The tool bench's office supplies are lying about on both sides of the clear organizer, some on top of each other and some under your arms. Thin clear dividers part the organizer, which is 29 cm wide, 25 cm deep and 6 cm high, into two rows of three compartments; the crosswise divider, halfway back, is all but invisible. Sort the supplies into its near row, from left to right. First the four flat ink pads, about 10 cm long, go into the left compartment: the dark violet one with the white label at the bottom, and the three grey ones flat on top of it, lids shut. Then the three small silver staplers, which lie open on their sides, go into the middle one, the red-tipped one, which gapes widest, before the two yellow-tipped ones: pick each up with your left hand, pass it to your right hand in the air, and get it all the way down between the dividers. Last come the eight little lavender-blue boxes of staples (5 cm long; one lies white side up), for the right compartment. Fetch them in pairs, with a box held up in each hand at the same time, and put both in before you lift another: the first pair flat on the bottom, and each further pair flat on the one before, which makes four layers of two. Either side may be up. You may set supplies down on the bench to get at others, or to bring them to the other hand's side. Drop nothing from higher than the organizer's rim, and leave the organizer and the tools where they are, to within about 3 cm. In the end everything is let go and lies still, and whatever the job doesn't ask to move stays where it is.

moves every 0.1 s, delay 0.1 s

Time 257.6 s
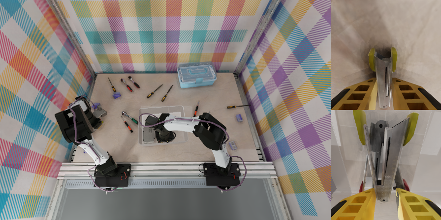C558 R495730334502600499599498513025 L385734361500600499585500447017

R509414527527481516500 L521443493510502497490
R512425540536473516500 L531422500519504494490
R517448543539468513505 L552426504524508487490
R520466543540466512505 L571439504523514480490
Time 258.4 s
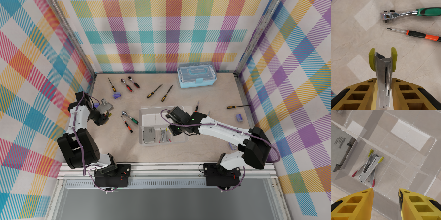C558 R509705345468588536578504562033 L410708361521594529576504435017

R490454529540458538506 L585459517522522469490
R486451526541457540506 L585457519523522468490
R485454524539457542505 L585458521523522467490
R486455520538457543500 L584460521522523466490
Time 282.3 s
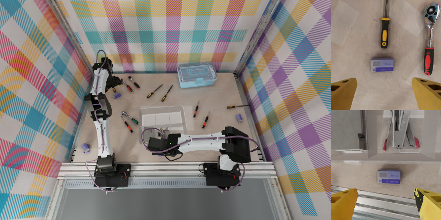C558 R491717317482594528598516510074 L408715425495598519583494555073

L501504495
L501504496
L501503498
L501503499
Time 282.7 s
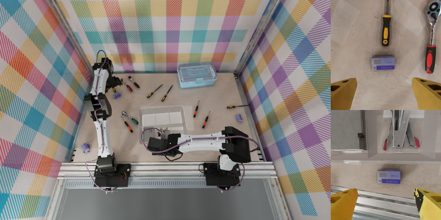C558 R491717317482594528598516510074 L409716424495598517583495555073

L501502500
hold
hold
hold
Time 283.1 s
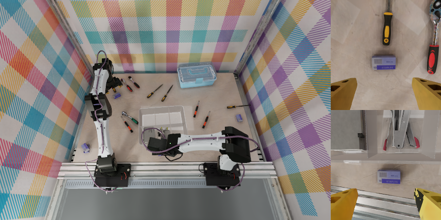C558 R491717317482594528598516510074 L409717423495599516583495556073

R498509497498498498500 L500510503
R497518495496496495500 L501521506500501501500
R495529493495495492500 L503534504497502500500
R494536491493494490500 L504544504496502500500
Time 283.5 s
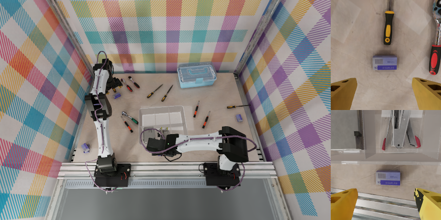C558 R491721317486595527599512510074 L408719423495599515583496556073

R495533492494495491500 L504541503496502500500
R498528495495497492500 L503532503497501500500
R500521497496499494500 L501523503498501500500
R500518498497500495500 L500519502498501500500
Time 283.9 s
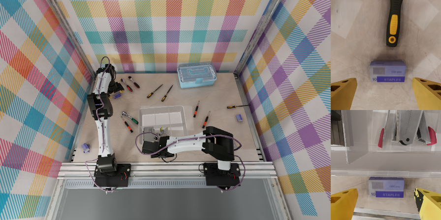C558 R490732317496597524599501512074 L408731422495600507582500557073

R501512498498500497500 L500513503
R502507498498499498500 L500506505
R502502498 L500500507
R502502498 L500498507
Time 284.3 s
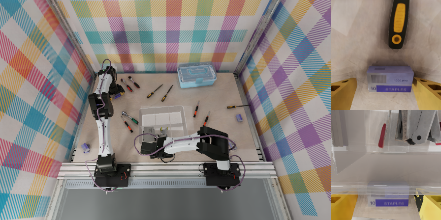C558 R490735317498597524599499512074 L408734421496600504582501557073

R502502498 L500499507
R502502498 L500499506
R502502498 L500499506
R502502498 L500500505
R502502498 L501500503
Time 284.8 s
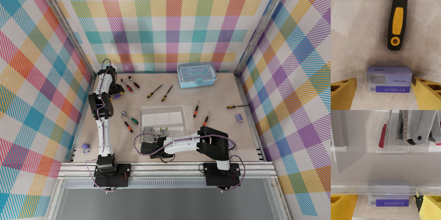C558 R489735317498597524599500512074 L408734422495600505582501557073

R502502498 L501500502
R502501498
R502501499
R502501499
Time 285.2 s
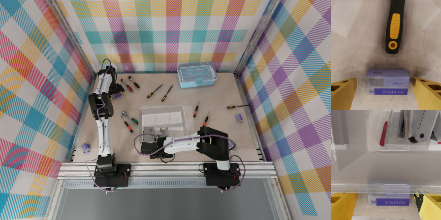C558 R489735316497597523599500512074 L408734423495600507582500557073

R502501500
R502501500
R502500500
R502500500
R502500500
R502500500
R502500500
R502500500
R502500500
hold
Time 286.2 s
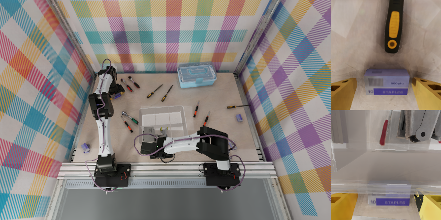C558 R489735316498597523599500512074 L409735422495600506583500556073

hold
hold
R502500500500501499464 L499499500500500500466
R502500500500500499464 L500499500500500500466
R501500500500501500482 L500498500500500500482
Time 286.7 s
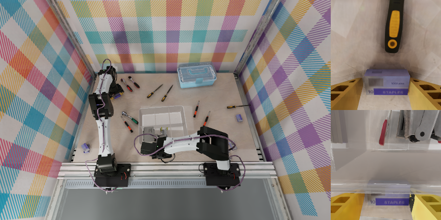C558 R490735316498597522599499512053 L409735422495600506583501556053

R501500500500500500490 L499499501500500500490
R501501500500500500490 L499499501500500500489
R501501500500500500490 L499498501500500500489
L500498501
R500501500
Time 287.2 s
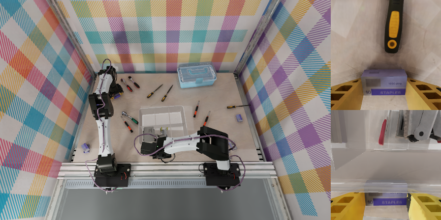C558 R490735316498597522599499512049 L409734423495600507583500556050

R501500500
L500503497
R505494499501500501490 L501488493499501500490
R511487498502500501490 L501472490501502500490
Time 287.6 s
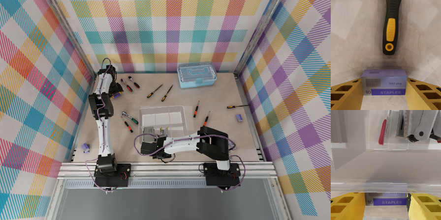C558 R490735316498597522599499512049 L408733423495600508583500556050

R512470498503500502490 L508447491507509500490
R510452499504499504490 L515422492513516501490
R504431502504490509490 L529412489517529501490
R501418505503482511490 L542415486519538501490
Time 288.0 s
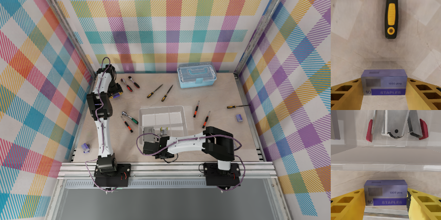C558 R494727315497597523599500514049 L411722418495599510589500545050

R505432513502468508490 L551441479514545500490
R510451518501457503490 L554465478511547500490
R515473524503452498490 L554483477508548499490
R514485524505449496490 L553489474507548498490
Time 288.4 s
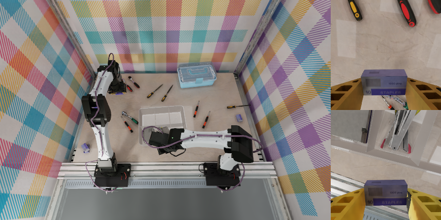C558 R497711321485597521590504544049 L426710407499599515600501502050

R511490522507448498490 L554485475508548498490
R508489523509447500490 L554481476510548497490
R506488524510447503490 L555479476510548496490
R503488525511447505490 L555482473509548495490
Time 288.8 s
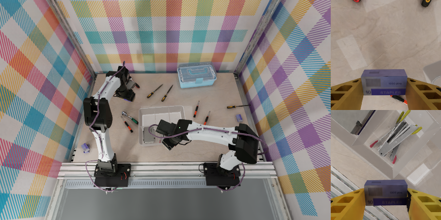C558 R505712328485597517560495580049 L441710395505599512590501456050

R502490526511447508490 L555484472509547495490
R501493526511446510490 L556486471509547495490
R501496526510450511490 L557487472509547494490
R499498526510454512490 L557487473510547492490
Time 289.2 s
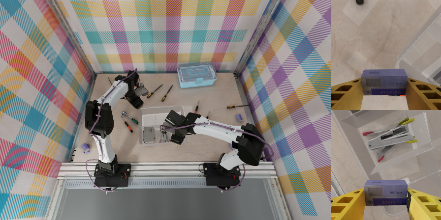C558 R512714336479597511519493598049 L456710385510599510559502419050

R496496524508466512490 L554493475509544491490
R494494523507477511490 L552499476508541490490
R489492516505486510490 L542501482506531491490
R487493509504491508490 L534502487505522491490
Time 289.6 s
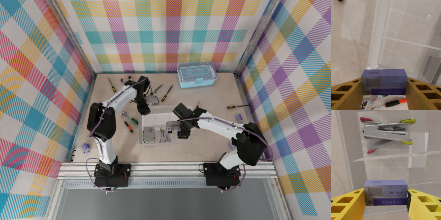C558 R516715341473596508497490599049 L468712377515599506526502403050

R486493506503494508490 L522497494504512491490
R486493506503496507490 L514496497503506492490
R486493506502497507490 L510494498502503492490
R487493506502498507490 L509494498502502493490
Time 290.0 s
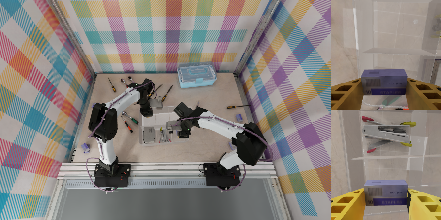C558 R515715342471595508491489599049 L472713375517598506513504401050

R488494506502499506490 L509494498502502493490
R491494505502500505490 L509494498502501493490
R494495504502500503490 L508493498502501493490
R497496503 L507491499502501494490
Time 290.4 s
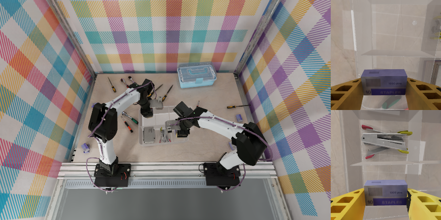C558 R513714342467594508490488599049 L473714374519598505512503401050

R499497502 L505491500502500496490
R500498502 L502494501
R500498501
R500498501
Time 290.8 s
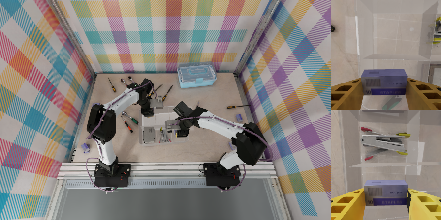C558 R513714343466594509490487599049 L475712374524597507511505401050

R500498501
R500498501
R500498501
R500498501
R500498501
R500498501
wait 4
R498507504501500501490
R496514507
R497523506500500499490
R501533501497500494490
R503536498495500492490
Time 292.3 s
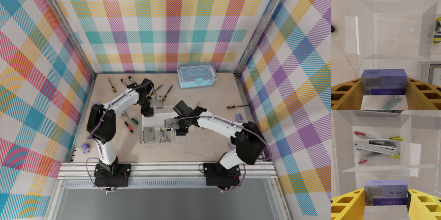C558 R510716346464593511491485599049 L475712374524597507511505401050

R504534498495500491490
R504531498496500491490
R502528500497500491490
R503529499497500491490
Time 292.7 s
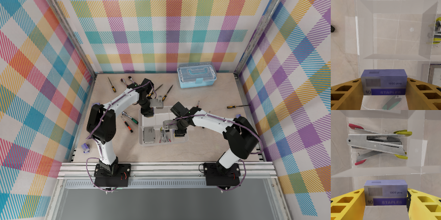C558 R511722346470595506491490599049 L475712374524597507511505401050

R504530498496500491490
R506530495494500492490
R507530493493500492490
R506522494495500494490
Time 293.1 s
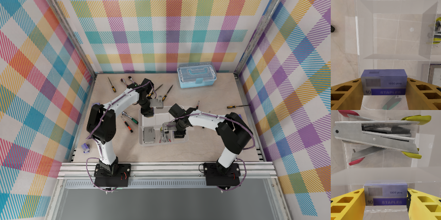C558 R512730345476597501491496599049 L475712374524597507511505401050

R504515495497499496490
R502509496498499497490
R502508495498499497490
R503509495498499497490
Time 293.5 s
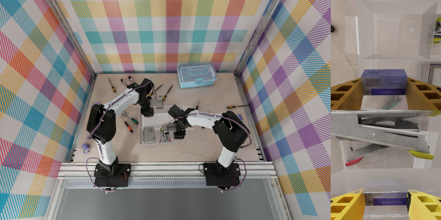C558 R512733345478597499491499600049 L475712374524597507512505401050

R503509495498500497490
R503508496498500497490
R503506496
R503503497
R502502498
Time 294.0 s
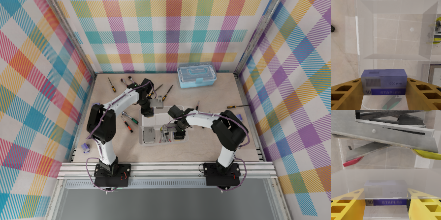C558 R512734344479598498491500600049 L475712374524597507512505401050

R502501498
R502501498
R502501498
R502501498
R502501498
R501501499
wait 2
R501501499500500500514
R501501499500500500507
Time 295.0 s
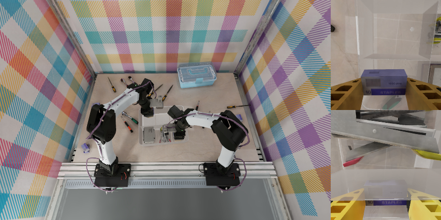C558 R512734344479598498490500600052 L475712374524597507512505401050

hold
R502501499
R502501499
R502501499
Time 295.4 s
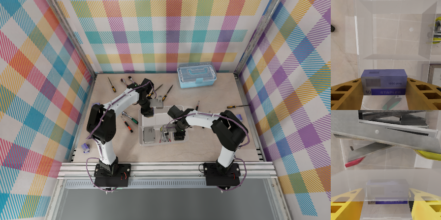C558 R512734344480598498490500600056 L475712374524597507512505401050

hold
hold
hold
R504493496500500501500
R508487492500500503500
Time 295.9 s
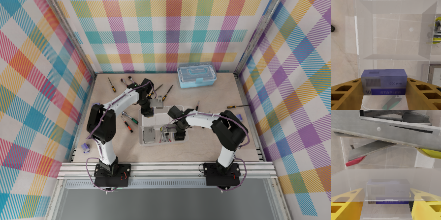C558 R513735344480598498490500600056 L475712374524597507512505401050

R508468492501501504500
R507449492501501506500
R512431498504509507500
R519421505507517507500
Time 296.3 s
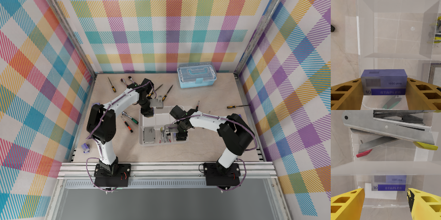C558 R515725342477597501491497600056 L475712374524597507512505401050

R533438510505531504500
R546460512502542500500
R555483511497548497500 L500500499
R557494510495550496500 L499501498499499501490
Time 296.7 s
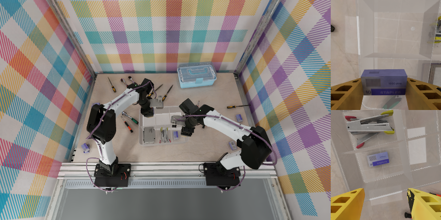C558 R524710345474596513519492598056 L475712374524597507512505401050

R557497508494550496505 L506490492499495503490
R555495508494549498505 L514480487500492505490
R553493509495549499505 L539479474500492503490
R553493509496549500500 L557484461500493502490
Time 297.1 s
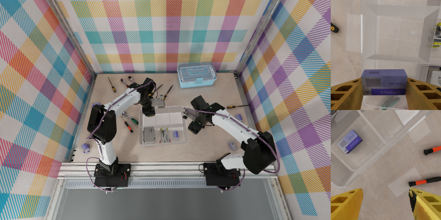C558 R540710350485597517563496578061 L478709374522597510515507401050

R551493511496549501500 L569495452500495501490
R550492514496549501500 L572501452500495501490
R550492514496549502500 L570508456500496500490
R549491515497549502500 L567514459500497498490
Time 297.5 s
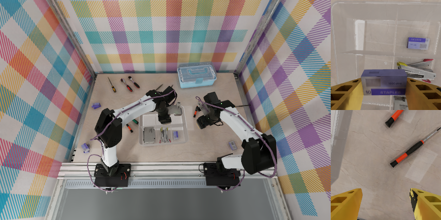C558 R556710354493598517592500538062 L503707358522597510513507401050

R549491517497549503505 L548516465499499499490
R549490518498549503505 L535514472499502498490
R549490518498549504500 L520506487
R548490517499549505500 L512500497501500497490
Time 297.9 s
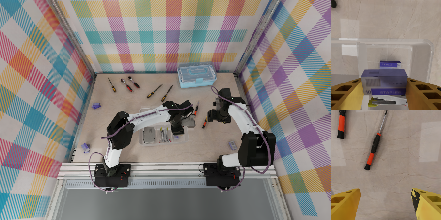C558 R575710359499599514598504482067 L518713344520598506510504401050

R547490517499549506500 L508498502502499497490
R546491517500549507500 L507497502502500497490
R546491519501549508500 L506498502502500497490
R546491519502550508500 L506498502502500497490
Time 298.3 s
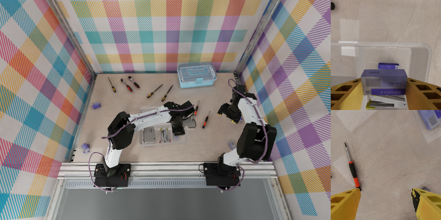C558 R589710363502599512581506442067 L518713344521598506511504401050

R549493525506550507506 L505498501
R552495530509550506506 L503499500
R552505529509546503500
R553512529509543500500
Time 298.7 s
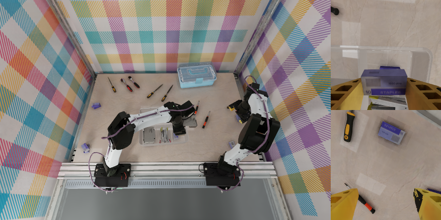C558 R608712369504599512538510408073 L520712345523597508511505401050

R540514522506532500500 L498500499
R529513517504522499500 L498501499
R519503514504513498500 L497501499
R514496512504508497500 L497501499
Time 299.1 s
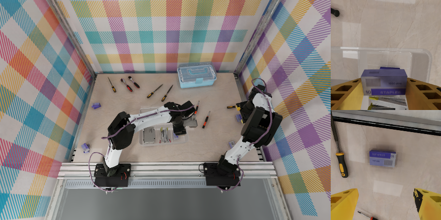C558 R615719371504599511514510401073 L520712345524597508511505401050

R513492511504505497500 L498501499
R512492509503504497500
R512492509503503497500
R511493508503503497500
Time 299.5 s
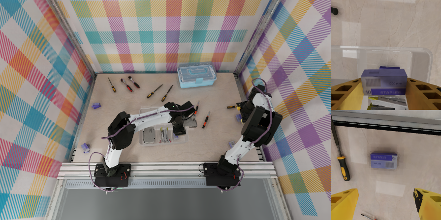C558 R616719372505599512511511401073 L520713345523597508511505401050

R510494506502502497500
R506497504501502498500
R504498502
hold
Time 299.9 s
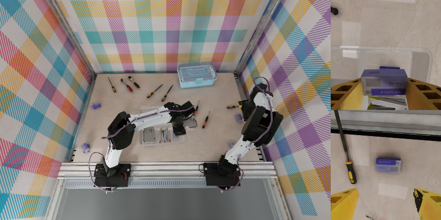C558 R618718374507599514509513401073 L520713345523597508511505401050

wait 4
L501506497498501503490
L503514494497501505490
L505522494496501506490
L506530495496501507490
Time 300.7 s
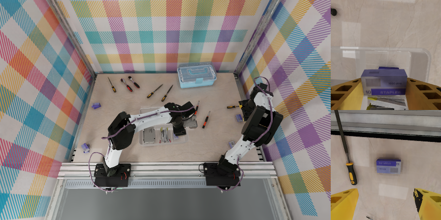C558 R619717374508599514509513401073 L520713343523597507510505401050

L505533499496500508490
L505531502496500507490
L505527503497500505490
L504526503497500505490
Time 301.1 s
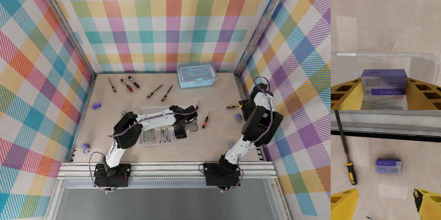C558 R619717374508599514509513401073 L521722342516599503509502400050

L503527502497500505490
L503529503497500506490
L504529503497500505490
L504527503497500505490
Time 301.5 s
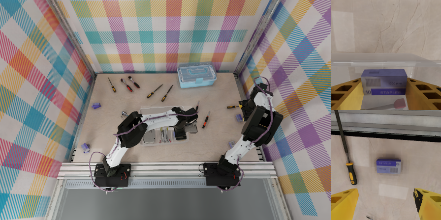C558 R619717374508599514509513401073 L520729342511599501509500400050

L504519503498500503490
L505513503
L504508503
L504508503
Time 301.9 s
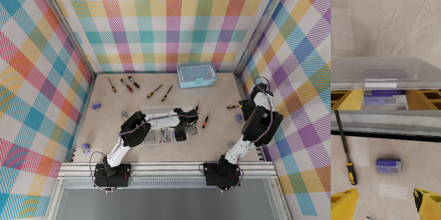C558 R619717374508599514509513401073 L520732342509600500509499400050

L504508503
L504508503
L503507503
L501506501
L500503501
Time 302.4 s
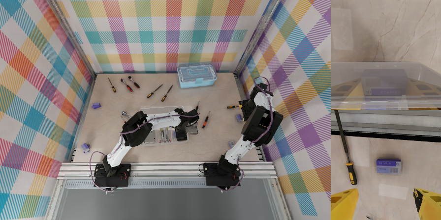C558 R619717374508599514509513401073 L522734343509600499509499400050

hold
hold
hold
hold
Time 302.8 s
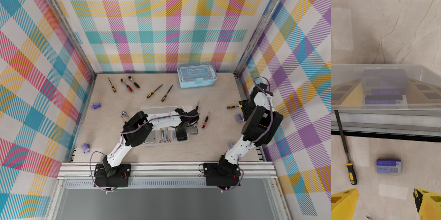C558 R619717374508599514509513401073 L522734343509600499509499400050

hold
L499500500500500500514
L499500500500500500507
hold
hold
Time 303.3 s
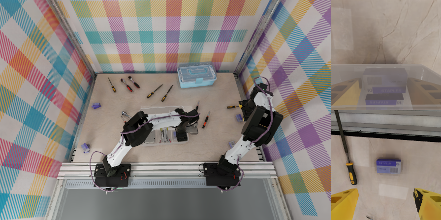C558 R619717374508599514509513401073 L522734343509600500509499400057

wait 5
L496492497
L493484495501500499500
L489468494501500498500
L485452493502500497500
L480428497505497492500
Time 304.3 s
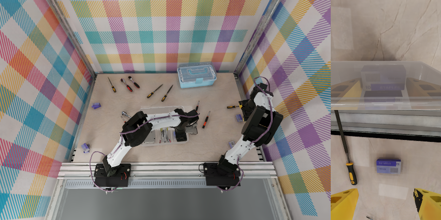C558 R619717374508599514509513401073 L521730342509600500509500400057

L473415500508495489500
L451432497508492492500
L433455496507488496500
L411484488503486505500
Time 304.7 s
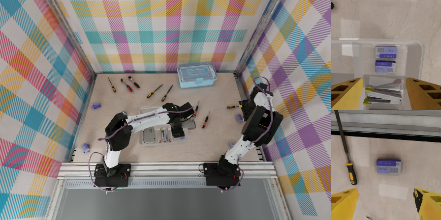C558 R619717374508599514509513401073 L514710341521597508512505401057

L404497484500486509500
L404499481500488510506
L404497480500490510506
L405496479499491510505
